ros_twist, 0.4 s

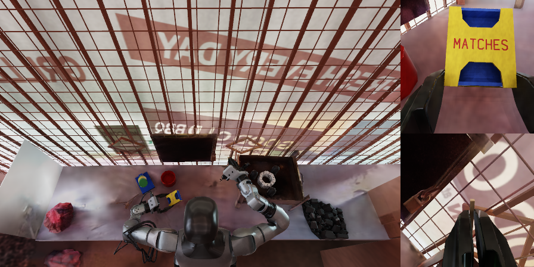R 348 -112 287, 90 39 -20, 42 -64 64, 3. L 215 192 46, 40 -89 -23, -92 -39 -6, 60. Camera -89 0 1191, 54 3 -84, 4 -100 -2

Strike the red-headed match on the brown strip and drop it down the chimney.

right_twist: {linear: {x: 0.011, y: -0.164, z: -0.012}, angular: {x: 0.78, y: -0.04, z: -0.81}}
right_gripper: {position: 0.000}
left_twist: {linear: {x: -0.090, y: 0.249, z: -0.020}, angular: {x: 0.22, y: 0.39, z: 0.98}}
left_gripper: {position: 0.053}
